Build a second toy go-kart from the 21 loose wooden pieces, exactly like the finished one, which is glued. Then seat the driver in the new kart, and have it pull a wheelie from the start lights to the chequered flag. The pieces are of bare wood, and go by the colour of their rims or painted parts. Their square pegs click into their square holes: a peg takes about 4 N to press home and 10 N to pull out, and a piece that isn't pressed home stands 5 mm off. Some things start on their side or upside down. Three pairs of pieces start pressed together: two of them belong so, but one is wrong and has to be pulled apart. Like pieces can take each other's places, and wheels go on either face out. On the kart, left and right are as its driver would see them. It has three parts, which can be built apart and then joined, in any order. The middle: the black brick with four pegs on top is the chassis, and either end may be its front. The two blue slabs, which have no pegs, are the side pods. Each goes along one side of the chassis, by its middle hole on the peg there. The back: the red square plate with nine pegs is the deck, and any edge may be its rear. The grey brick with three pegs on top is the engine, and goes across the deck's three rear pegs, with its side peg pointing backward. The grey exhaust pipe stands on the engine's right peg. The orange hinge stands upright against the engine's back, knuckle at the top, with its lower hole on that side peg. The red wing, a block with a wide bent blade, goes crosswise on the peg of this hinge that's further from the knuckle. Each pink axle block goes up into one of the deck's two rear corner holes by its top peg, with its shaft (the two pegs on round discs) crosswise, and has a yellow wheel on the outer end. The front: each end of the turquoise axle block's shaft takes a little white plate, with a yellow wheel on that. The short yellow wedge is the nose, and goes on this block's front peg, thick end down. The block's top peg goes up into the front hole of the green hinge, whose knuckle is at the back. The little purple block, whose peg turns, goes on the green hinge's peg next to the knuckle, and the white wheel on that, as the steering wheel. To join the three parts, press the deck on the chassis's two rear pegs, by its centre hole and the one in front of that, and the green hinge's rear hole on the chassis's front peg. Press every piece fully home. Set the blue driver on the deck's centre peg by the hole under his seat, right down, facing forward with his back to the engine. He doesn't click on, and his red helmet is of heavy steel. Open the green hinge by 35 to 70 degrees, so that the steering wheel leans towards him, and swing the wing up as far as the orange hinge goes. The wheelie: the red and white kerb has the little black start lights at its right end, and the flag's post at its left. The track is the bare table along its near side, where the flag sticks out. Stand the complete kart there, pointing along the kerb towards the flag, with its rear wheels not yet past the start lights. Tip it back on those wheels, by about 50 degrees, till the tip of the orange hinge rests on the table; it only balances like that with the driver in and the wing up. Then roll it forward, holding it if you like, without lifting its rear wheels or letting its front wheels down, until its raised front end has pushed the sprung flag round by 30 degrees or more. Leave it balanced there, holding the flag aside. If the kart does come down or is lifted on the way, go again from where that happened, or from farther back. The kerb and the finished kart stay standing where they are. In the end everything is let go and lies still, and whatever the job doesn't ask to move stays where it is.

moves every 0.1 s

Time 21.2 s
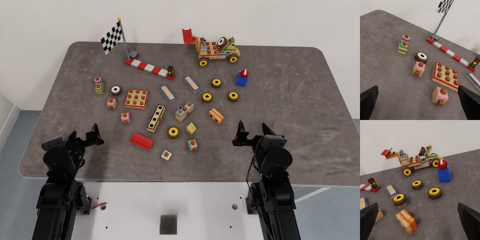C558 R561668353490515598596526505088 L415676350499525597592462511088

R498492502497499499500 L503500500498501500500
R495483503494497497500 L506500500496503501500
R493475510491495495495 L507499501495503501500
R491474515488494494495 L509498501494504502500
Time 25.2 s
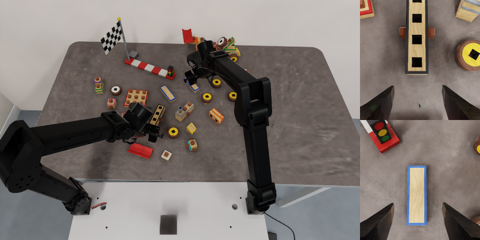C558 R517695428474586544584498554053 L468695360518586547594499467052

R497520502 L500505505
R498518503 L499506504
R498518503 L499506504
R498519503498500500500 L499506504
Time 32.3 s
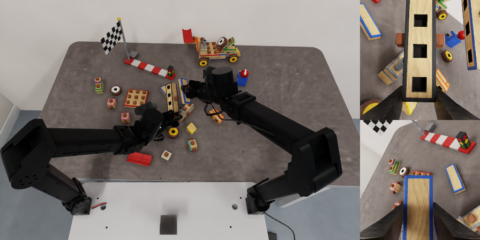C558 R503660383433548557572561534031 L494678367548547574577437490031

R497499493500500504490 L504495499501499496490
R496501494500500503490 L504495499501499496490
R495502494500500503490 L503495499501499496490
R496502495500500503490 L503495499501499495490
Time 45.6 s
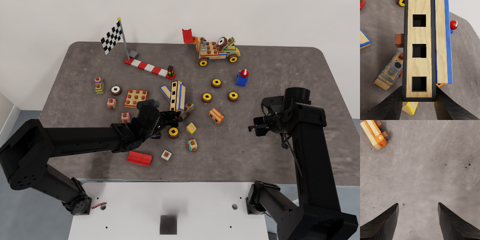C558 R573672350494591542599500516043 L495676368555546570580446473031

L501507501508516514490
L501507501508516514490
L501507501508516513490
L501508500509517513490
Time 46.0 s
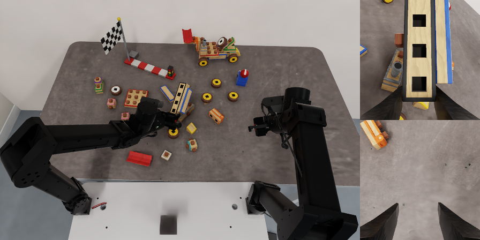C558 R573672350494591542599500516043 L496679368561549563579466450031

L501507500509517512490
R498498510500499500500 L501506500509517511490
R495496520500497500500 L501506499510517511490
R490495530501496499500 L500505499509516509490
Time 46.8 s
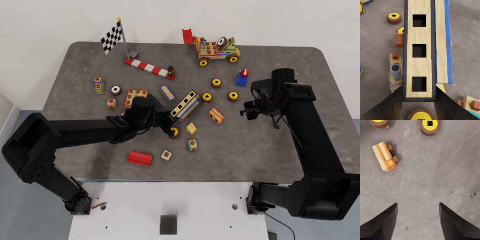C558 R565669366490591541597499525046 L495682369569552550560497420031

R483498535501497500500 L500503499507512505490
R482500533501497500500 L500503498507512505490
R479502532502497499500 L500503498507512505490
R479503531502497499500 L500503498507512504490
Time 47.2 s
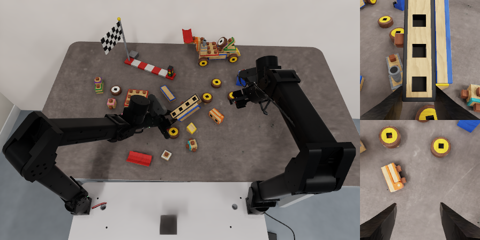C558 R558670377487590541595500530047 L494683369572552546549508413031

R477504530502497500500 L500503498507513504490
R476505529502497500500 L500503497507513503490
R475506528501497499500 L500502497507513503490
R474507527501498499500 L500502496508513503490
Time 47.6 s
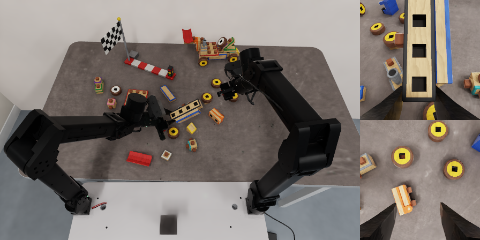C558 R548671387484590541593500536047 L494684369576552540535519408031

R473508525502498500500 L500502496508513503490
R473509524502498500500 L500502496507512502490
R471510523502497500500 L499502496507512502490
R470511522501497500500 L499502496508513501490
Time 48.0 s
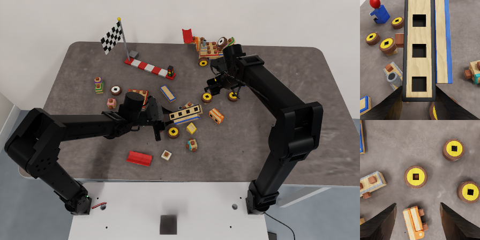C558 R535675397481589541591500542047 L493684368579550535519533408031

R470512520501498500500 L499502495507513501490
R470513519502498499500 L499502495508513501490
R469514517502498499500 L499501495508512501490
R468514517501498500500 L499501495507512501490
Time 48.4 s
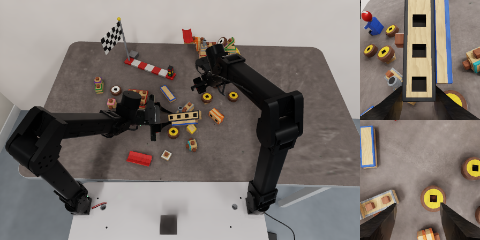C558 R523680403479589541589499546047 L492685368582548529505545411031

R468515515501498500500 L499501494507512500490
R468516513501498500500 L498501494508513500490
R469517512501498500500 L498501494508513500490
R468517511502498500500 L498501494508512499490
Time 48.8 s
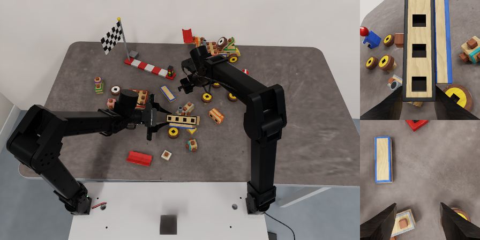C558 R510686407476588541586500550047 L491684368585546524493557418031

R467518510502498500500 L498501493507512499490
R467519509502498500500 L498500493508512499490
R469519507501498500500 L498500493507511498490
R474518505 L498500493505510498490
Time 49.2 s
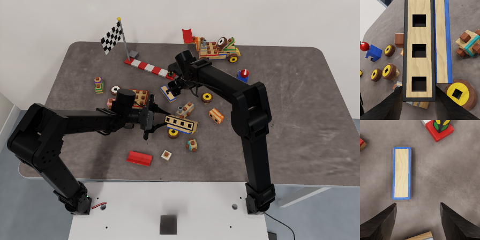C558 R498692409474588541584500554047 L490684367588543519483567427031

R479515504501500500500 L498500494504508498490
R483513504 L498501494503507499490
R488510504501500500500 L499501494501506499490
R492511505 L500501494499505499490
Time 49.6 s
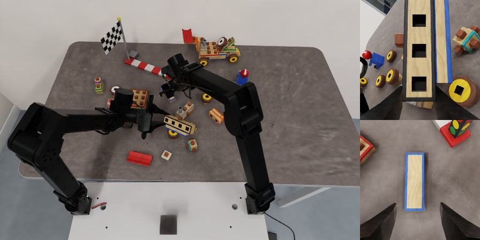C558 R491695409473587541583500555047 L489684367590541516479572434031

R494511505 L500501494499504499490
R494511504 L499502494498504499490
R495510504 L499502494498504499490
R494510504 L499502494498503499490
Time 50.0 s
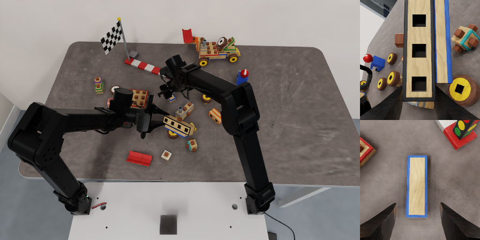C558 R490698410473587541583500555047 L489684366590541515477574437031

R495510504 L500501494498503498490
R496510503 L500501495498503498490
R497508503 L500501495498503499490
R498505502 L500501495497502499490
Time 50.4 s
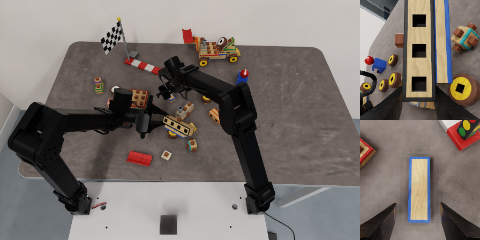C558 R488700411472587541583500555047 L489684366591540515477576439031

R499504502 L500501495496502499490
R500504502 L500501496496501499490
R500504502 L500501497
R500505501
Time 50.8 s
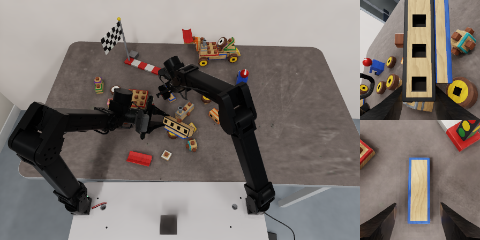C558 R488700411473587541583500555047 L489684365591539512477574437031

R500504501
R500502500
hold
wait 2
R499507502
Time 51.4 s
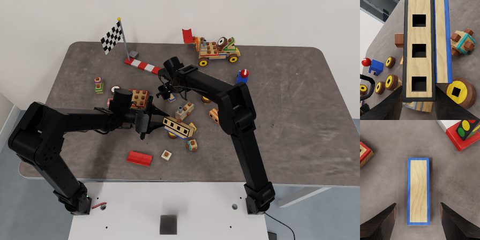C558 R488701411473587541584500555047 L489684365591539512477573436031

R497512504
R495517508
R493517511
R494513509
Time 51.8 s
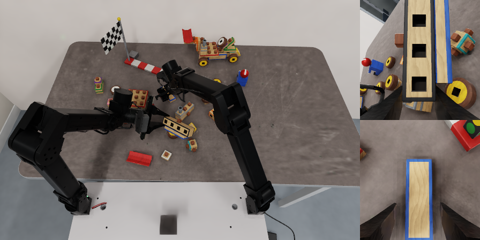C558 R486708414474588541584500555047 L489684365591539512477573436031

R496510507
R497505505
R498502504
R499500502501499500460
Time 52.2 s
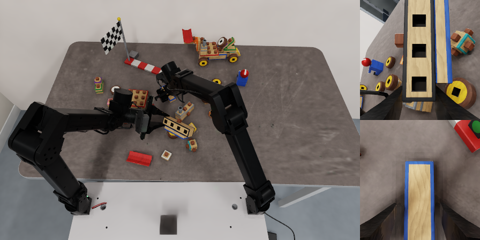C558 R485710415474587541584500555040 L489684365591539512477573436031

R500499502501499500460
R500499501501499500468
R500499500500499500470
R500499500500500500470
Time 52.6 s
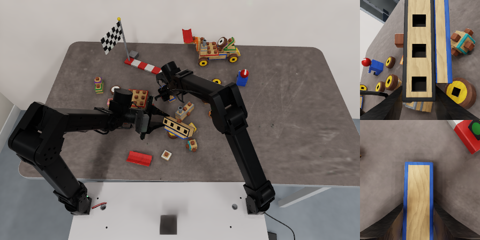C558 R485710415474587541584499555031 L489684365591539512477573436031

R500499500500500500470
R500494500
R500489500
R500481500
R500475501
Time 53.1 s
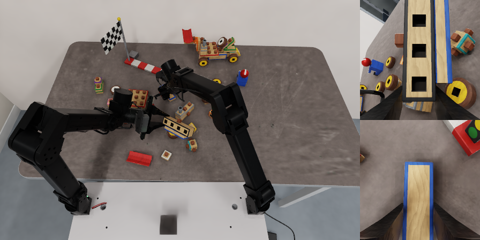C558 R485707415474587541584499555031 L489684365591539512477573436031

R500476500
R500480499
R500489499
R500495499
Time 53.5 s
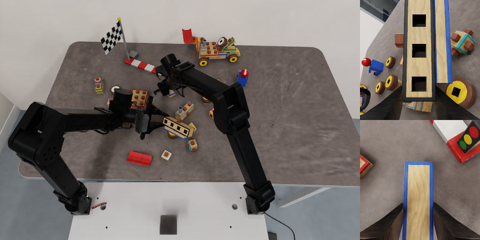C558 R485701416474587541584499555031 L489684365591539512477573436031

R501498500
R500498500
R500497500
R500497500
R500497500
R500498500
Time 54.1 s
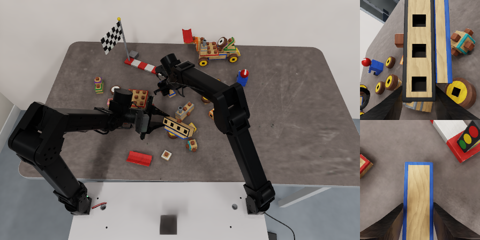C558 R485701415474587541584499555031 L489684365591539512477573436031

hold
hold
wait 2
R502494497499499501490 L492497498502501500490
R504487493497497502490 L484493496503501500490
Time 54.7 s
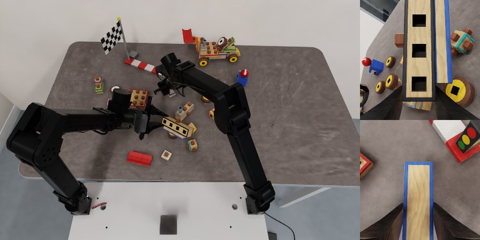C558 R486699415473587541583500555031 L487683365591539512477574437031

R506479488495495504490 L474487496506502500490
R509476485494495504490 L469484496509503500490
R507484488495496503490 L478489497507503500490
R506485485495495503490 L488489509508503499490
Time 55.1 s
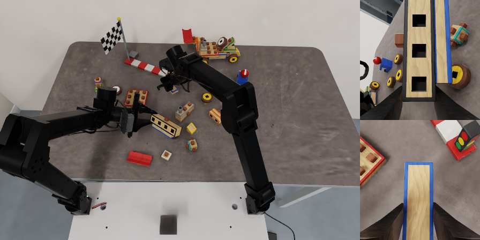C558 R488690411467588535581506559031 L477677364592538514476579444031

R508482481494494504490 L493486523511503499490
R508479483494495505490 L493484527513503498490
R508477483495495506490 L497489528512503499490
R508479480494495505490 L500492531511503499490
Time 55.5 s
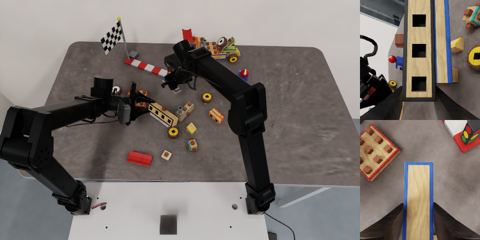C558 R492681405460587528577515562031 L475672375593533517476587457031

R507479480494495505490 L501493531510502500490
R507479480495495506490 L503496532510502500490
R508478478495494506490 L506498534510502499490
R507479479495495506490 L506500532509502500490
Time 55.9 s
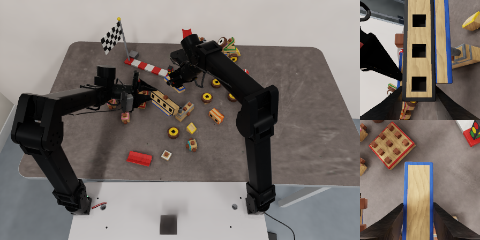C558 R494673399454586522573522565031 L477671387593531518476591467031

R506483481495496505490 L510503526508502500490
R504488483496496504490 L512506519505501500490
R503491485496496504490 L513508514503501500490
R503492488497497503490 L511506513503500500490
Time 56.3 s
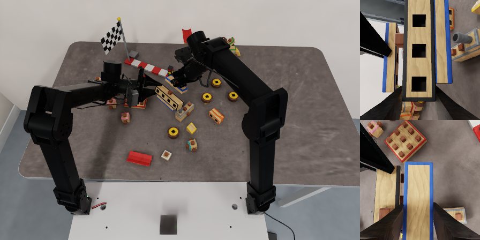C558 R496667393449584516569529566031 L481672395594529518476594475031

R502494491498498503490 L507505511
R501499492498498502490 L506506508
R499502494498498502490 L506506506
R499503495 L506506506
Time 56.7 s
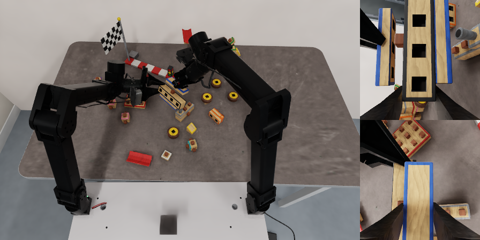C558 R497666390447584514568531567031 L484674397594528518476594476031

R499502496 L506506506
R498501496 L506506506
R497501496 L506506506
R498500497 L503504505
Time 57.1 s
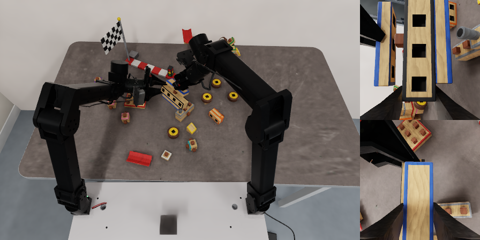C558 R497667389447584514568531567031 L486675398594528518476594476031

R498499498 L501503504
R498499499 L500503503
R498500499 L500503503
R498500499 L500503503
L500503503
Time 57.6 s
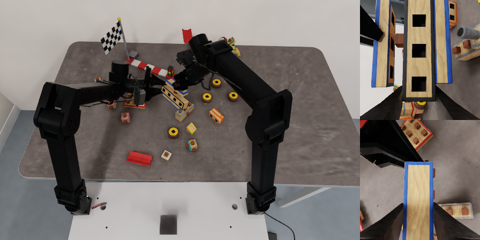C558 R497667389446583514567532567031 L486675398594529519476594476031

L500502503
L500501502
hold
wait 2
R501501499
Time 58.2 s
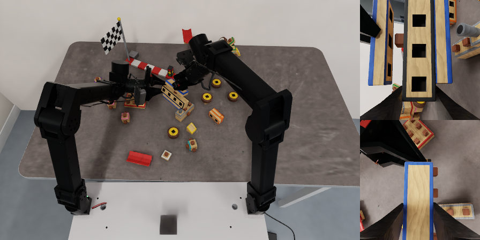C558 R497667389446583513567533567031 L486676399594529519476594476031

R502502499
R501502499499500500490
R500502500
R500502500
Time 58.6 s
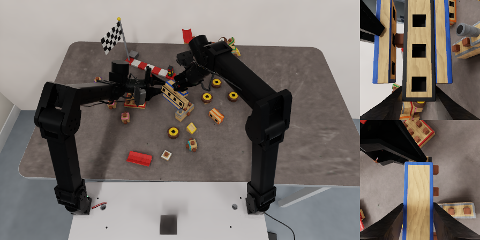C558 R497668388446583512566533567031 L486676399594529519476594476031

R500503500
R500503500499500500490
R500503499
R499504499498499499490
